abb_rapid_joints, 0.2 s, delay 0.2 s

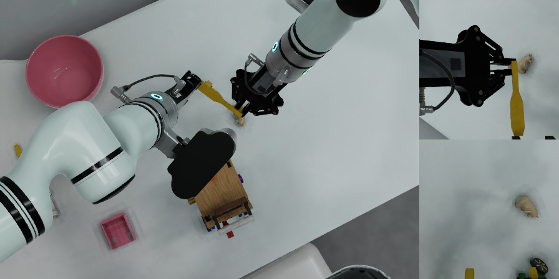R joints 55 73 -138 -75 101 60 92, 362 -126 162, 2 40 -92, -87 -45 -22, 7. L joints -83 -81 157 86 -74 -39 -287, 409 -51 222, 33 -43 -84, -25 82 -51, 28. Camera 171 35 949, 21 -11 -97, -47 -88 0
T_ROB_R: MoveAbsJ [54.8,72.8,-138.5,-75.4,101.5,60.2,92.4], vmax, fine, tool0;
T_ROB_R: g_MoveTo 7.0;
T_ROB_L: MoveAbsJ [-83.3,-80.9,156.8,86.0,-74.2,-38.5,-286.7], vmax, fine, tool0;
T_ROB_L: g_MoveTo 27.6;

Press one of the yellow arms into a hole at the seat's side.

T_ROB_R: MoveAbsJ [54.9,73.1,-138.4,-76.1,103.1,60.9,97.0], vmax, fine, tool0;
T_ROB_R: g_MoveTo 0.0;
T_ROB_L: MoveAbsJ [-83.0,-80.9,156.2,86.0,-74.0,-39.0,-286.5], vmax, fine, tool0;
T_ROB_L: g_MoveTo 27.1;
